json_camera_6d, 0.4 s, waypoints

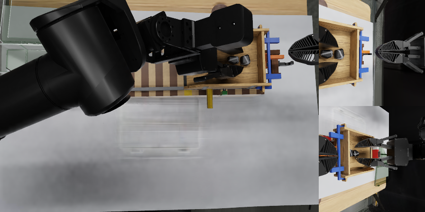R 259 -103 528, -91 4 42, -1 -100 7, 0. L 148 -91 549, 73 2 68, 2 100 -5, 27. Camera 699, 9 -7 -99
{"right": {"position": [0.259, -0.103, 0.528], "rotation": [-0.419, -0.055, -0.906, -0.014, -0.998, 0.068], "gripper": 0.000}, "left": {"position": [0.148, -0.091, 0.549], "rotation": [0.684, -0.051, -0.728, 0.017, 0.998, -0.054], "gripper": 0.027}}

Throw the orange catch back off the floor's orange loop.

{"right": {"position": [0.258, -0.103, 0.528], "rotation": [-0.418, -0.055, -0.907, -0.016, -0.998, 0.068], "gripper": 0.000}, "left": {"position": [0.138, -0.091, 0.541], "rotation": [0.684, -0.051, -0.728, 0.017, 0.998, -0.054], "gripper": 0.028}}
